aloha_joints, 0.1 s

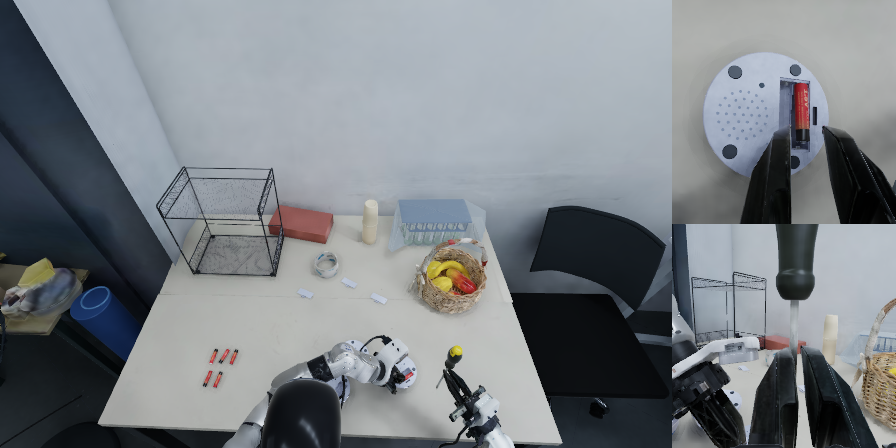R joints 19 -47 -24 4 76 -24 66, 220 -288 193, 79 53 33, 55 -83 1, 4. L joints -85 -5 -49 34 -85 58 25, 259 -200 69, 18 -63 -76, -80 -54 25, 17. Camera -83 -61 1000, 69 4 -72, 3 -100 -3
[-1.479, -0.090, -0.859, 0.601, -1.490, 1.017, 0.434, 0.21, 0.337, -0.823, -0.411, 0.065, 1.332, -0.418, 1.143, 0.05]

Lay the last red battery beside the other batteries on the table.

[-1.461, -0.084, -0.875, 0.589, -1.468, 0.998, 0.405, 0.20, 0.337, -0.823, -0.411, 0.065, 1.332, -0.418, 1.143, 0.00]
